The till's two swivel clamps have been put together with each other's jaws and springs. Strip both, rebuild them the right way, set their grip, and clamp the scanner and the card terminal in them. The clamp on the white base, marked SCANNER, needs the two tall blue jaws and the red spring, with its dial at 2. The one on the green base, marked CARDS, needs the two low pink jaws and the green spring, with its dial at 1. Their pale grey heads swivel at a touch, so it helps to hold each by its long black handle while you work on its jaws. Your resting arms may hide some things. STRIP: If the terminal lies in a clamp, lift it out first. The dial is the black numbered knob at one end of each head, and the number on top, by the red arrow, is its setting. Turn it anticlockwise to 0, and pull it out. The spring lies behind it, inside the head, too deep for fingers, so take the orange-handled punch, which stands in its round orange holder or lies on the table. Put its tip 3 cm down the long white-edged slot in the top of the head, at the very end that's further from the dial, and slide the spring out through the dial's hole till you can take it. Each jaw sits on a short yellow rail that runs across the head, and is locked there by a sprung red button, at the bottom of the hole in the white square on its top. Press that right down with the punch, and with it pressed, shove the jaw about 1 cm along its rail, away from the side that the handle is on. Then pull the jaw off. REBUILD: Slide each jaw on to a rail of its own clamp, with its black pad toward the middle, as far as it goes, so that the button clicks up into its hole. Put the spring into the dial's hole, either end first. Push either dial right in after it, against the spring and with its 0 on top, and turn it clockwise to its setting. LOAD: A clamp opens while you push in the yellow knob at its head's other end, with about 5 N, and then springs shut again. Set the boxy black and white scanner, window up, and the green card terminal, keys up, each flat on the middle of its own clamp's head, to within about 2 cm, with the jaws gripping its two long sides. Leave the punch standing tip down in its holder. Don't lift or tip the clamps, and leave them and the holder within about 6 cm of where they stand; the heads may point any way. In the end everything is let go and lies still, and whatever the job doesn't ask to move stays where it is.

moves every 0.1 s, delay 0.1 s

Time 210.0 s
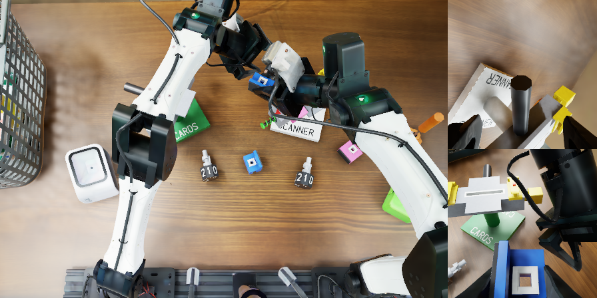C572 R516675339427555540548499588034 L526695367573568511560430539061

L503507498
L502503498
L501497500
L500496501
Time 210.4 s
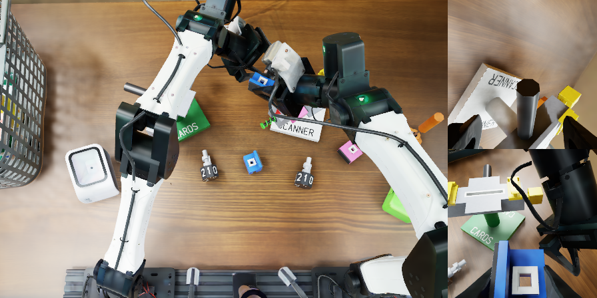C572 R516675339427555540548499588034 L527698366573568508560431539061

L500496501
hold
hold
hold
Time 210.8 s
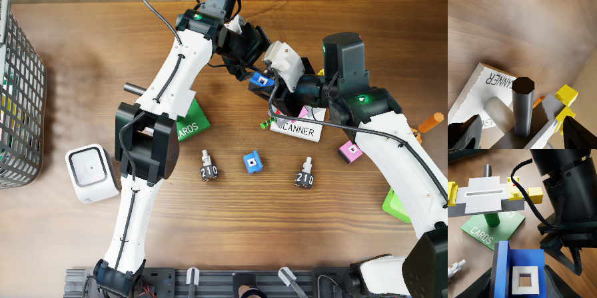C572 R516675339427555540548499588034 L527697366573568508560430539061

hold
L506506500
L512510500
L512511500
L512516499
L509517501498498500500
L507516502
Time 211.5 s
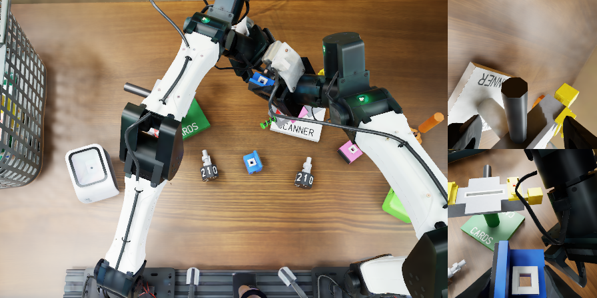C572 R516675339427555540548499588034 L532698366575566508560428536061

L505516500498498501500
L504520498496498502500
L504522498496498502500
L504523498496498503500
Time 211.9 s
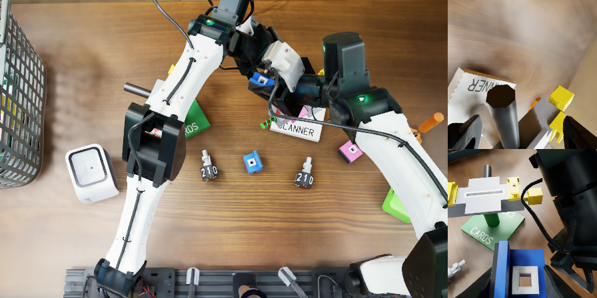C572 R516675339427555540548499588034 L535699367575565509559427535061

L504521499496498503500
L502519499496498503500
L500515501497498502500
L498508503499497502500
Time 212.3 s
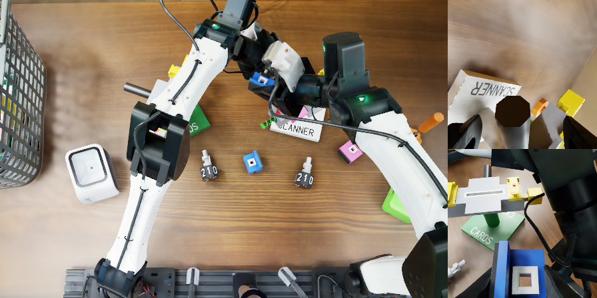C572 R516675339427555540548499588034 L536703366575566507560429537061

L498504503500497502500
L498504503500497502500
L498504503500497502500
L498504502
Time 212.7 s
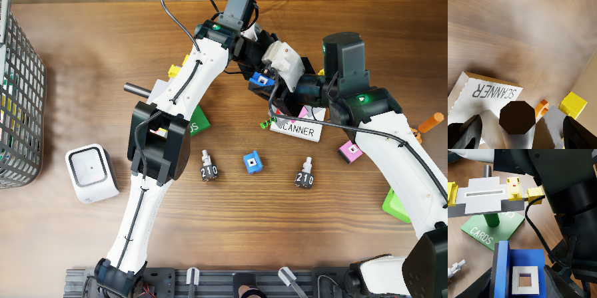C572 R516675339427555540548499588034 L536703367575566508560429537061

L498504500
L498503499
L499503498
hold
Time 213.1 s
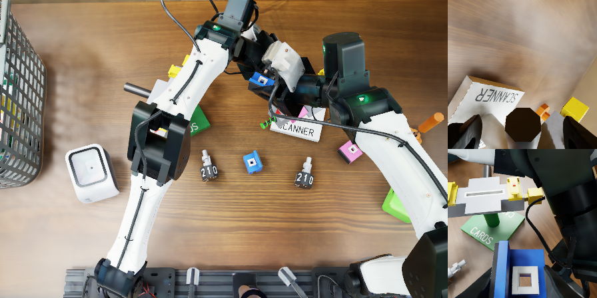C572 R516675339427555540548499588034 L536705367573567509560430539061

L500498499
L500497500
L500496500
L500496500
L500496500
L500496500
R512497500500504500490 L500496500500501499460
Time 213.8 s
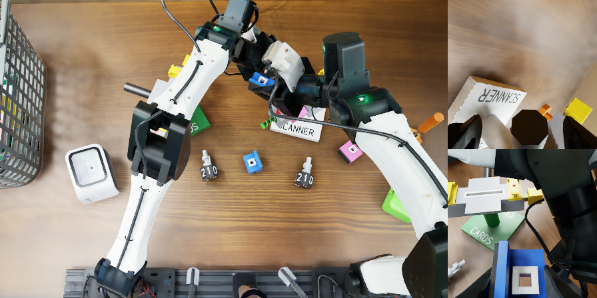C572 R516675339427555540548499588034 L536705367573568508560430539061

R524494501500508499490 L500497500500501499460
R537495501500509499490 L500496500500501499473
R543495498501509499490 L500497500500501499492
R545498496501508499490 L500497501501501499494
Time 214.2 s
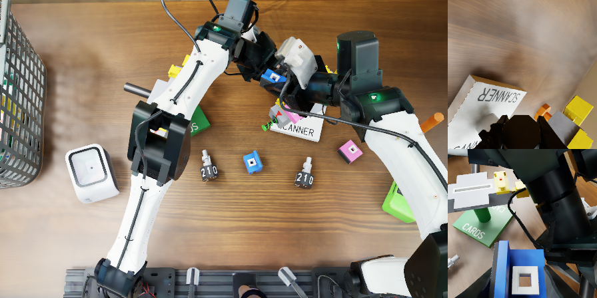C572 R526673341431555547556499583034 L536705366573568508560430539021

R531503492500504499490 L500497501501501499494
R529508492499502500490 L500497501501501499494
R532511491499502500490 L500497501501501499504
R540512492500503500490 L500497501
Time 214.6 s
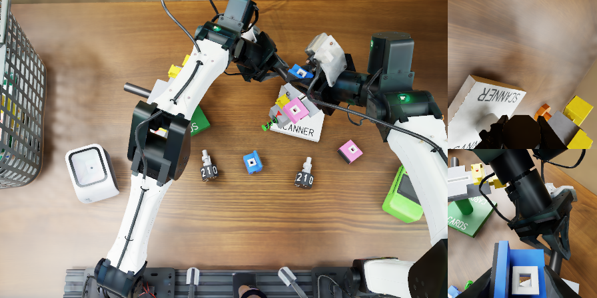C572 R541674342435556552562500578034 L536705366573568508560430539020

R528509491 L501497501
R527509490501501499490 L501497501
R529511490500501499490 L501497500
R536515491500502500490 L501497500
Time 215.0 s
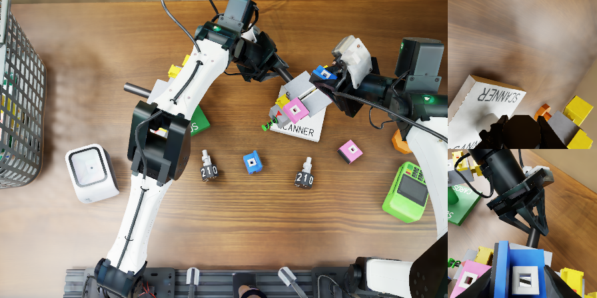C572 R551676342438556554565499576034 L536705366573568508560430539020

R527512492500501500490 L501497500
R524518491499502500490 L500497499501499500500
R526524492498503500490 L498497498501497499500
R532528493497504500490 L497498497501495500500
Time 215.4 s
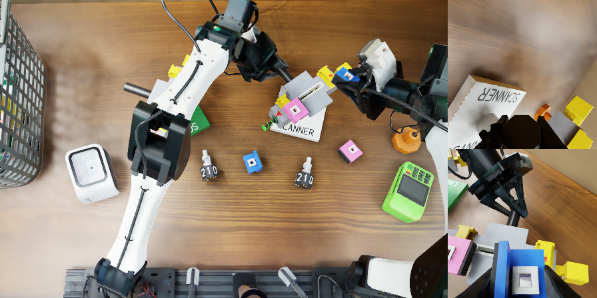C572 R564679342442556559570498571034 L536705367574566509559429538020

R522523495498503500490 L494499496499495501500
R509526498498502501490 L491499494498491502500
R501529500498502501490 L489499492498488502500
R498527498496502502490 L489499492498489502500
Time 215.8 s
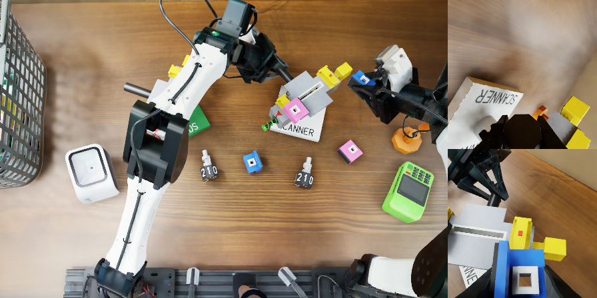C572 R569682343445555562572494569034 L535705366574565514556428541020

R494527497495502502490 L490499493498489502500
R492524499496502502490 L491499493498490502500
R491523499495501501490 L491499494498491502500
R490524498494501501490 L493499495498493502500
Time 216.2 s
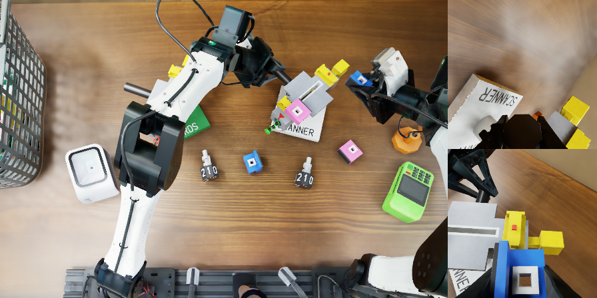C572 R569686345445555563573495568034 L534705365573565519553428545020

R491522498495501501490 L494499495498495502500
R491521498495501501490 L494499496498496502500
R492520496494501501490 L494499496498496502500
R492518497495501501490 L495499496498496502500
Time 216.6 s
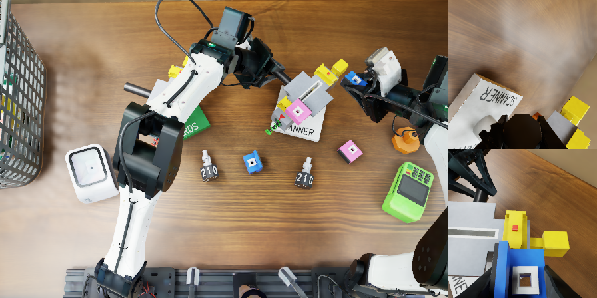C572 R567689346444555562573496569034 L533705365573566519552428546020

R491516498496501501490 L496499497499497502500
R490516499496501501490 L497498498
R492516497495501501490 L498499499
R494516495495501500490
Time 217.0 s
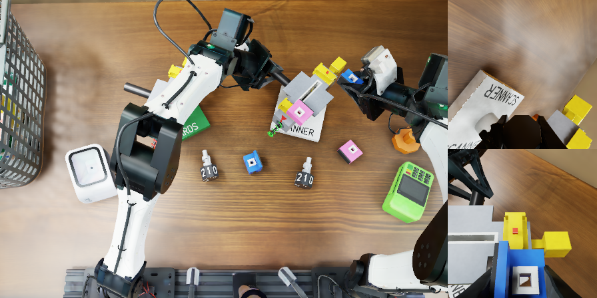C572 R566689348444555562573496569034 L532705364571567520552430549020

R496514494495501500490
R495513494496501500490
R495513494496501500490
R495513494496501500490
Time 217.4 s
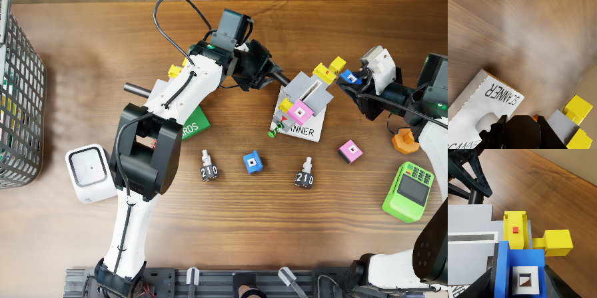C572 R566690348444555562573497568034 L532705364571567520552430550020

R497510495496501500490
R499506497
R499503498
R499503498
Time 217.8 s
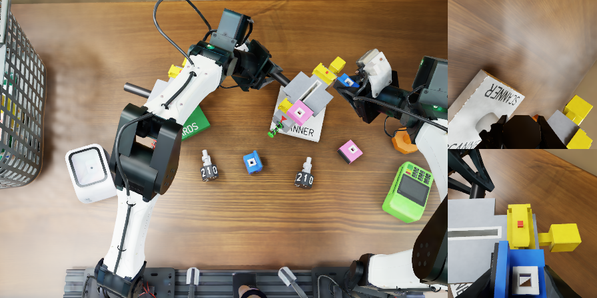C572 R565693347445557561573498568034 L532705364571567520552430549020

R499502499
hold
hold
hold
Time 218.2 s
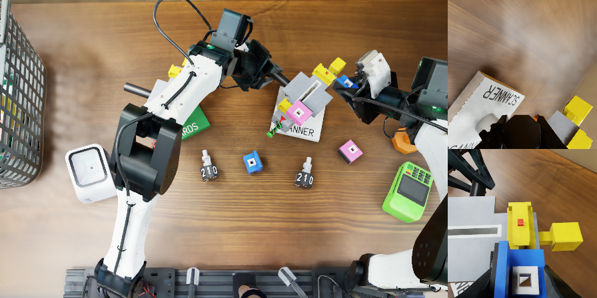C572 R565693346445557561574499568034 L532705364571567521552430548020

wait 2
R498501501500497501490
R495502503500495501490
R495500503500495501490
R496493505503496501490
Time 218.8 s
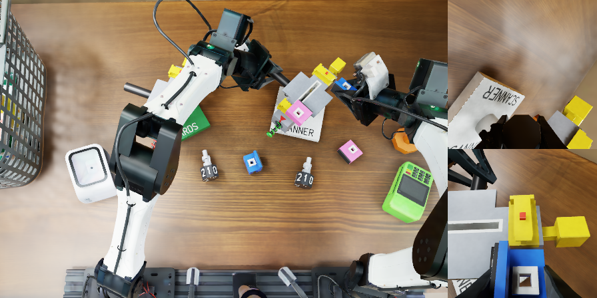C572 R564697345443560557572503569034 L532705364571567521553430548020

R498486507505496500490
R499485507506497500490
R499485507506497500490
R499486507505498500490
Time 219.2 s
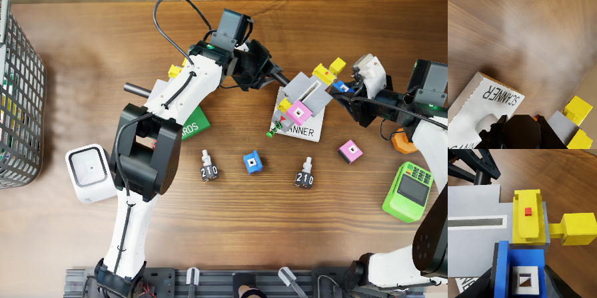C572 R564697345443559556572503570034 L532705364571567521553430548020

R500487506505498500490
R500492504503499500490
R500496502
R501497501
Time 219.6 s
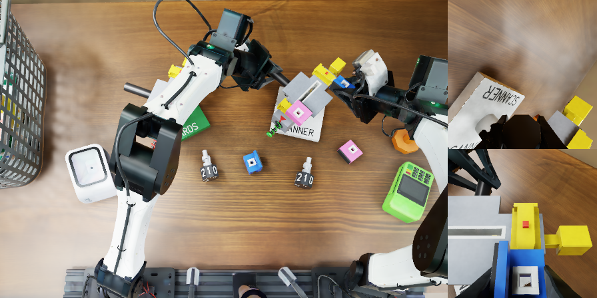C572 R563694347441557557570501571034 L532705364571567521553430548020

R501498501
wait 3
R499499502
R498499503
R496500504
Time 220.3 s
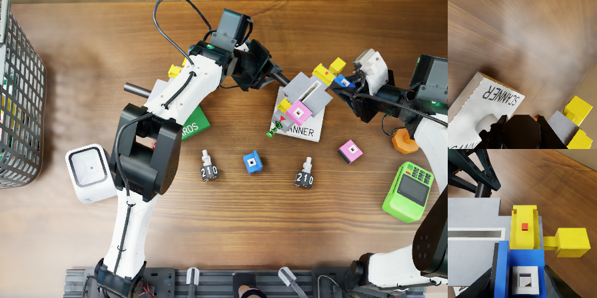C572 R563693347441557558570500571034 L532705364571567521553430548020

R495501505
R496502504
R497503504
R497503504
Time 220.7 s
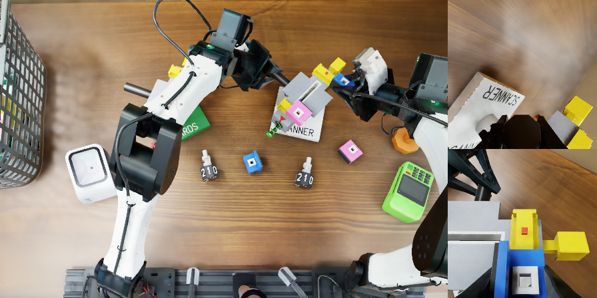C572 R563693348441557558570500571034 L532705364571567521553430548020

R497503503
R497503503
R497503504
R497502503
R497501501
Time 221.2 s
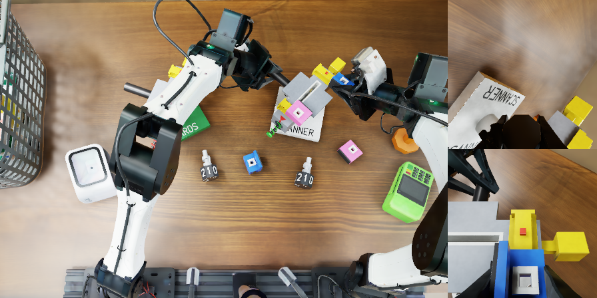C572 R561694349441557557570500572034 L532705364571567521553430548020

R502500499
R503500499
R503500499
R503500499
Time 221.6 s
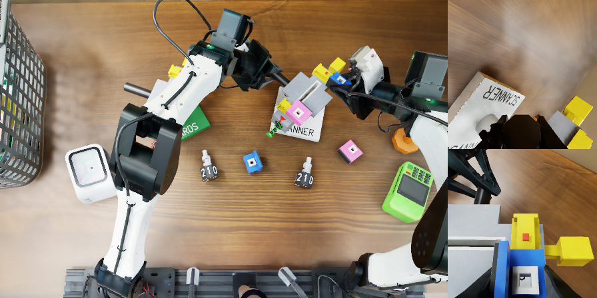C572 R561694349442557558570500571034 L532705364571567521553430548020

R502500499
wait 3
R497500503
R492500507
R490500511
R486500514
R485501515
R485501515
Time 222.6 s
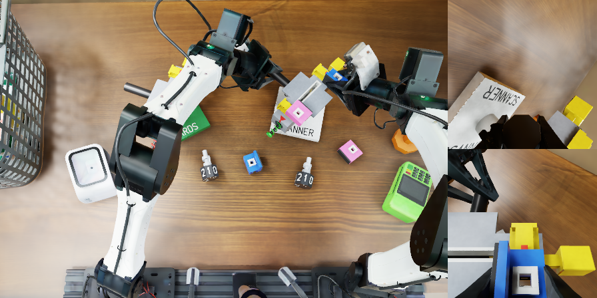C572 R559694352442557558571500571034 L532705364571567521553430548020

R485501515
R486501514
R489501511
R493501507
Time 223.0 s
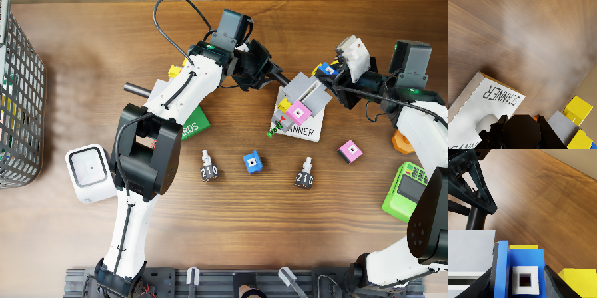C572 R555694356442557558571500571034 L532705364571567521553430548020

R495501505
R495501505
R495501505
R495501505
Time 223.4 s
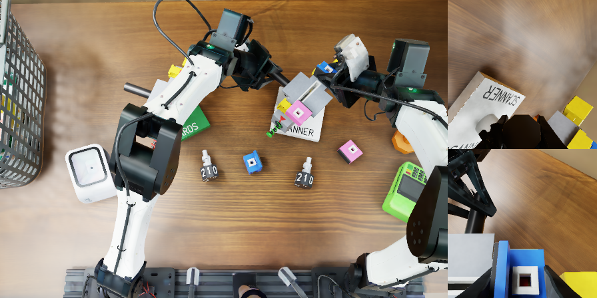C572 R555694356442557558571501570034 L532705364571567521553430548020

R495500505
R495501505
R496501504
R498501502
R500501500
R501501499
R503501497
R505501495
R506501494
R505501494
R503501494
R503501494
R503501494
R503501494
R503501495
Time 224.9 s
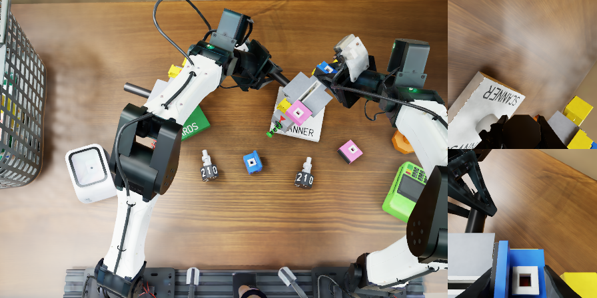C572 R555694355441557558570500571034 L532705364571567521553430548020

R503501495
R502501496
R502501497
R502501498
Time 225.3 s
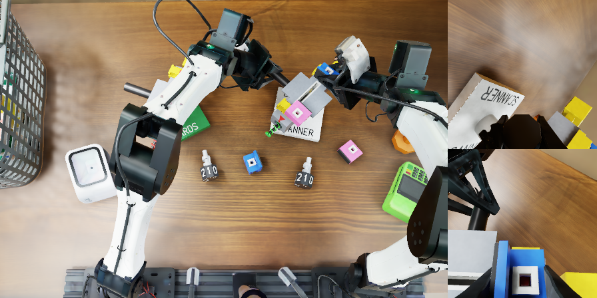C572 R555694355441556557569500572034 L532705364571567521553430547020

R502501499
R502501499
R502501499
R502501499
R502501499
R502501499
R502501499
R502501499
R502501499
R499501502
R496501505
R497501505499501500522
R497501505500501500522
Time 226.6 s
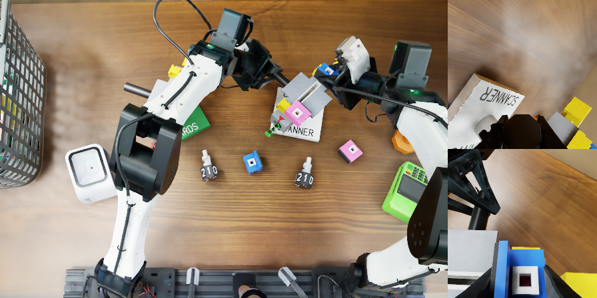C572 R555694355441557557570500572040 L532705364571567521553430547020

R496500505500500500514
R496500504
R496500504
R495500504
R499491500
R504481497
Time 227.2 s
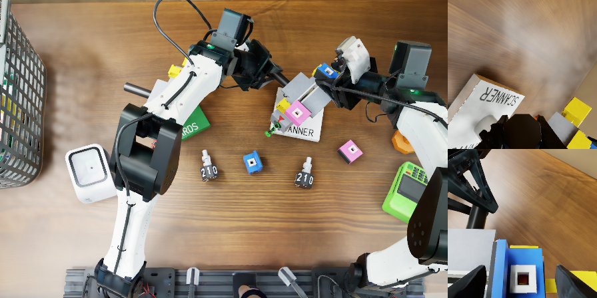C572 R556694354442558557570501571055 L532705364571567521553430548020

R504465490501500500519
R504447488506500500519
R494448482509499500509
R485461476508499500500
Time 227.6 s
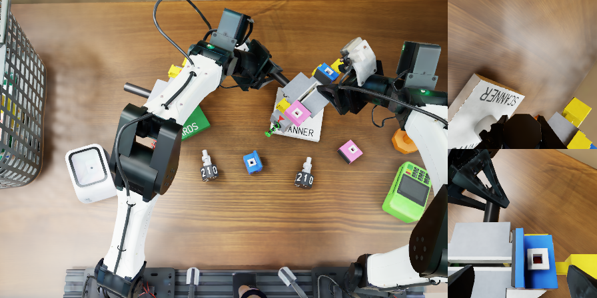C572 R557685349442558557572502570073 L532705364571568521553430548020

R478478468504499501500
R481495474
R481503475
R483507476499501501500
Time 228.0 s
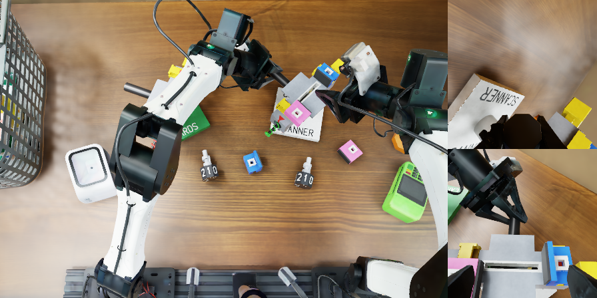C572 R551678339442555560571499570073 L532705364571568521553430548020

R481507475
R484503479
R487504483
R492505490
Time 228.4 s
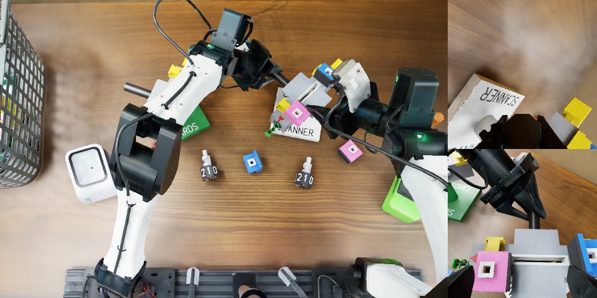C572 R547679332442555560571499570073 L532705364571568521553430548020

R493507493
R493508494
R492509492499500500500
R493508492
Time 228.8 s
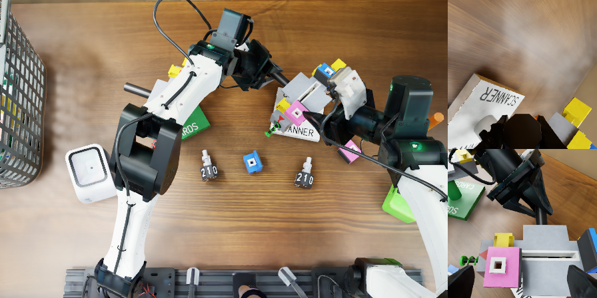C572 R545680330442555561572499569073 L532705364571568521553430548020

R493507493500501501500
R493507493
R493507494
R495506496
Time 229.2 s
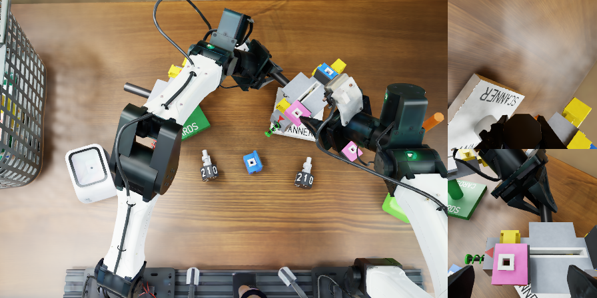C572 R544682328443554562573499568073 L532705364571568521553430548020

R496504498
R496503498
R496503499
R496503499
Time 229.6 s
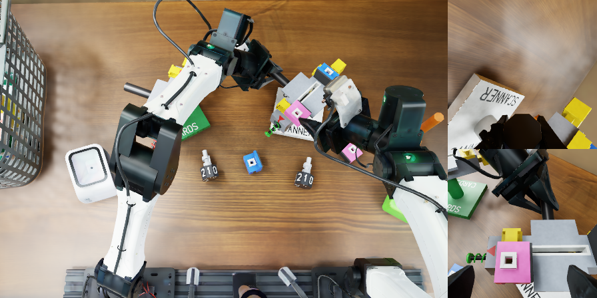C572 R544682328443554562573499568073 L532705364571568521553430548020

R497503499
R498502499
hold
hold
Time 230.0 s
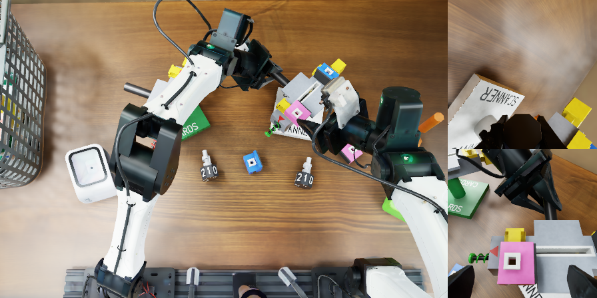C572 R543683328443554561573499569073 L532705364571568521553430548020

hold
R497507502
R493513503
R491519504499499500500
R492522505
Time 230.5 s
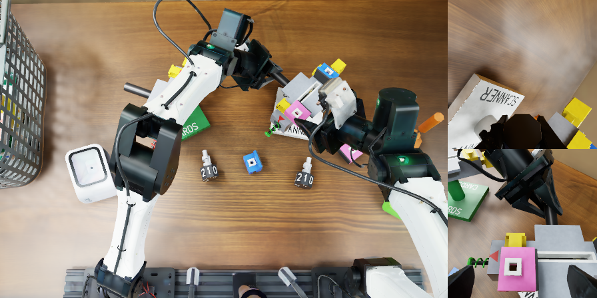C572 R541684329442552562572497570073 L532705364571568521553430548020

R496518504497500500500
R497515504
R497513504
R496513504
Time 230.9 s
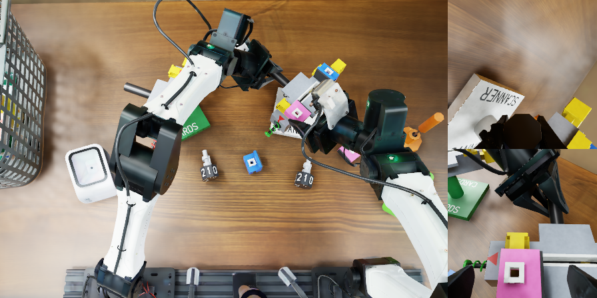C572 R539688330441552562572498570073 L532705364571568521553430548020

R498512503
R499511503
R498511504
R497512504
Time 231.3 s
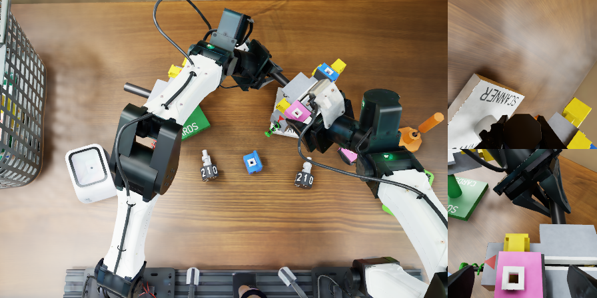C572 R538690331441552562572498570073 L532705364571568521553430548020

R497512503
R499510502
R500508501
R501506501
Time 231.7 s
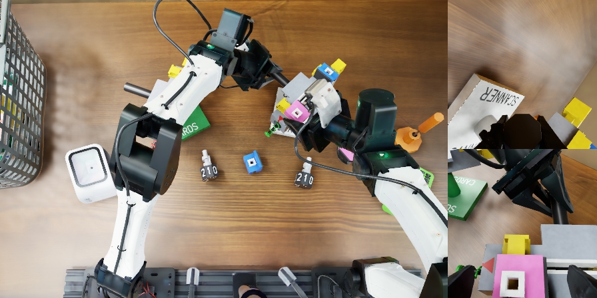C572 R538691332441553562572498570073 L532705364571568521553430548020

R500506500
R500506500
R500506501
R500505501
R500502500
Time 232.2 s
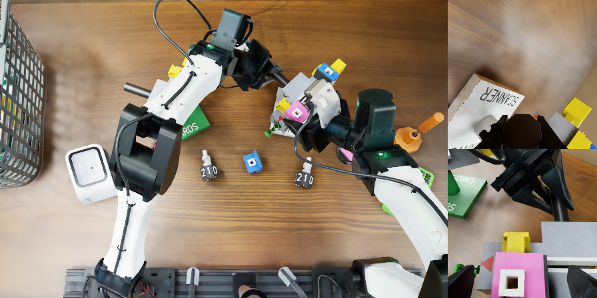C572 R538693332442554561572499570073 L532705364571568521553430548020

hold
hold
hold
R500499500500500500463
R500499500500500500463
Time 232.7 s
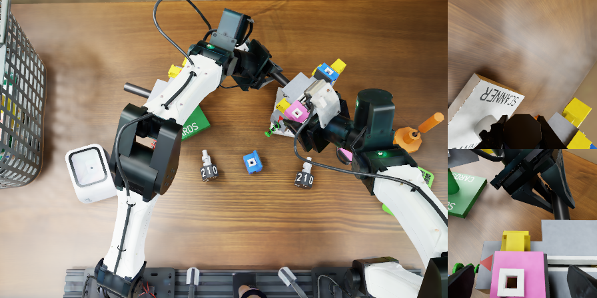C572 R538693332442554561572499570054 L532705364571568521553430548020

R500499500500500500482
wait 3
R504499496500500500506
R508500492
R511500489
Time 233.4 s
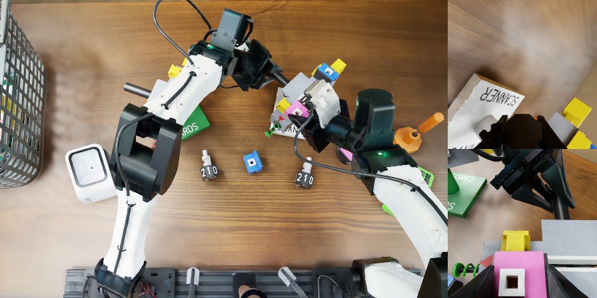C572 R538693331442554561572499569040 L532705364571568521553430548020

R511500488
R510500489
R506499492
R506499492
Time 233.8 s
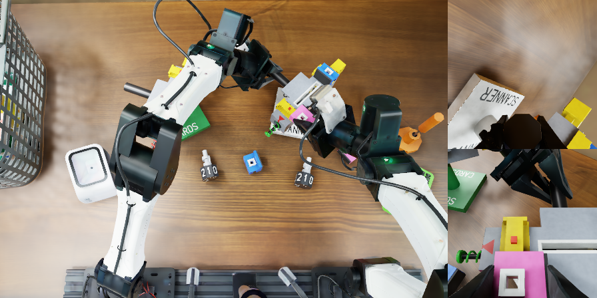C572 R541693329443555561573500569040 L532705364571568521553430548020

R506499492
R508499491
R507498491
R504497493
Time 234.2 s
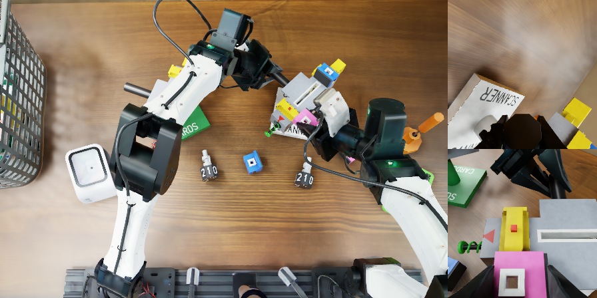C572 R543694327443555561573500568040 L532705364571568521553430548020

R502496495
R501497497
R501497497
R501498497
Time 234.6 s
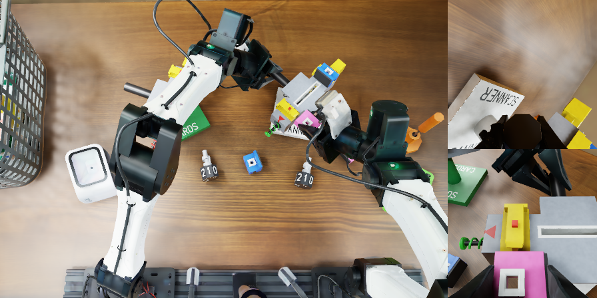C572 R543694326442555561573500569040 L532705364571568521553430548020

R502498497
R501498498
R500498499
hold
